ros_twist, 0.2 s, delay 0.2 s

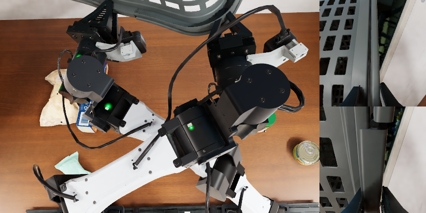R 400 130 468, 95 -31 10, 1 -29 -96, 18. L 320 -79 528, 100 5 1, 2 -26 -96, 17. Camera 24 34 895, 36 0 -93, -2 -100 -1

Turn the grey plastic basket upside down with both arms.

right_twist: {linear: {x: -0.001, y: 0.002, z: 0.000}, angular: {x: 0.00, y: 0.00, z: 0.00}}
right_gripper: {position: 0.000}
left_twist: {linear: {x: 0.000, y: 0.000, z: 0.000}, angular: {x: 0.00, y: 0.00, z: 0.00}}
left_gripper: {position: 0.000}
